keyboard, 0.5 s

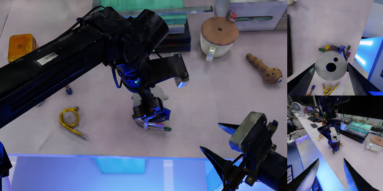R 135 522 187, -71 34 62, 65 -1 76, 60. L 6 573 309, 25 97 6, 22 0 -98, 74. Camera 682, -1 88 48, 100 1 0

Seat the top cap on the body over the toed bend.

L> d1 z13
